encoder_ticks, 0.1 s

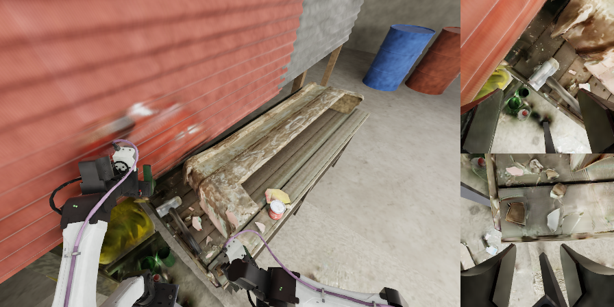R joints 78 42 25 -32 23 22, 95 -62 94, 50 51 -70, 73 -69 3, 52. L joints 16 58 75 -50 14 9, 278 291 323, 85 -1 -53, -2 -100 0, 87. Camera -86 -47 869, 70 5 -71, 8 -100 1
2935,2522,2333,1678,2307,2295,52,2228,2710,2904,1475,2208,2149,87

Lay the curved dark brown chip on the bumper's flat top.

2985,2564,2302,1798,2357,2328,52,2228,2710,2904,1475,2208,2149,87
